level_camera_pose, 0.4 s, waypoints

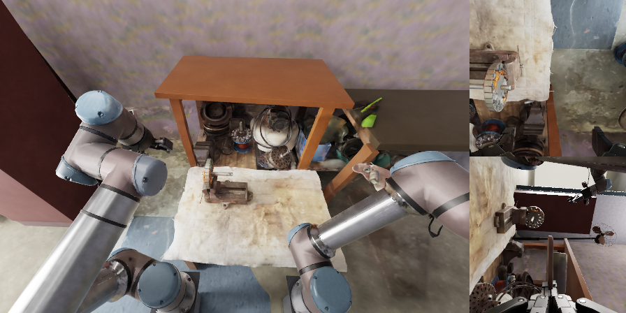R 621 616 456, -91 0 41, -1 -100 -4, 3. L -292 473 496, 0 87 49, -100 -1 1, 87. Camera 895, -1 71 70, 100 1 0
R655654364409500541499400496003 L427618374500587549400499501087

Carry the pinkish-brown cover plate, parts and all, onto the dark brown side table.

R685642380446500584496400498000 L427618374500587549400499501088
